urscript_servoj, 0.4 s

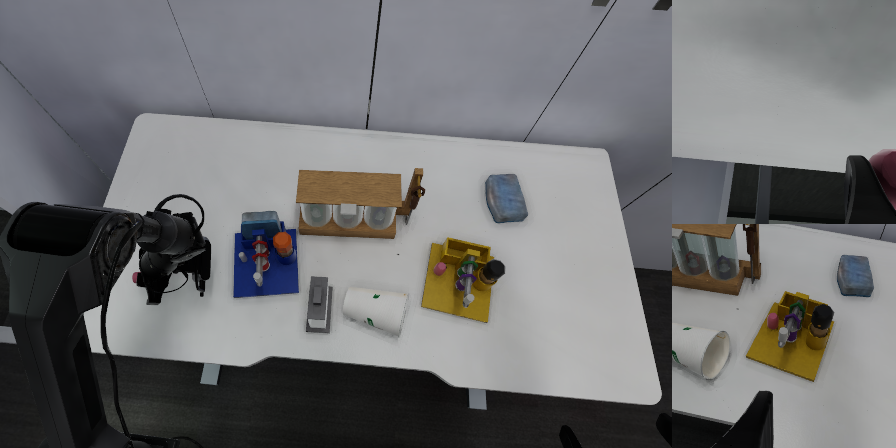R joints 2 -2 -27 7 67 -10, 98 -278 365, 81 13 -58, 19 -98 5, 100. L joints -1 129 -56 58 43 24, 303 418 71, -8 58 -81, -98 -19 -4, 21. Camera 83 24 858, 42 4 -91, 9 -100 0
servoj([0.0351, -0.0286, -0.4697, 0.1185, 1.1770, -0.1802]) # right
rq_move(0) # right
servoj([-0.0247, 2.2469, -0.9843, 1.0194, 0.7514, 0.4121]) # left
rq_move(201) # left

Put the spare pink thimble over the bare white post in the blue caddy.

servoj([0.1001, 2.1812, -0.8999, 1.0919, 0.2078, 0.2197]) # left
rq_move(215) # left
